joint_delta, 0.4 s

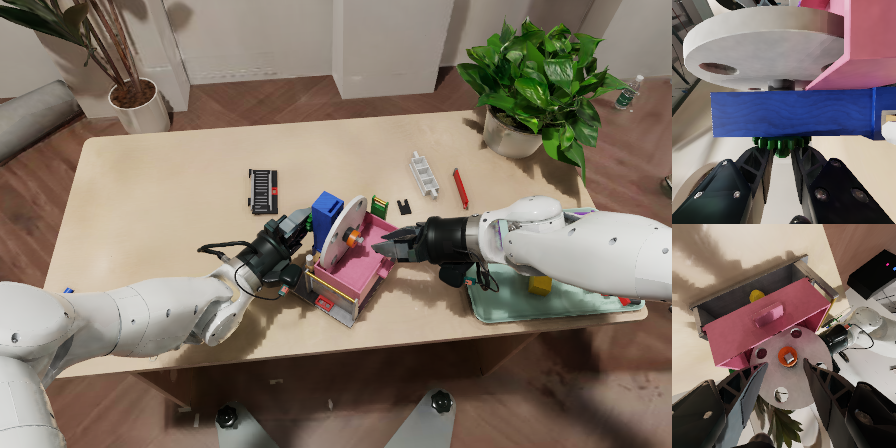R joints 11 -37 -48 -93 -70 -5 -28, 469 -88 149, 31 79 -52, -64 58 50, 43. L joints 16 -55 42 -78 2 5 53, 543 46 129, 72 -69 0, 1 1 -100, 16. Camera 83 16 816, 53 -2 -85, -5 -100 0

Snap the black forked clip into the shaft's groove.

R578490499522546367573501 L500498500500502496501484
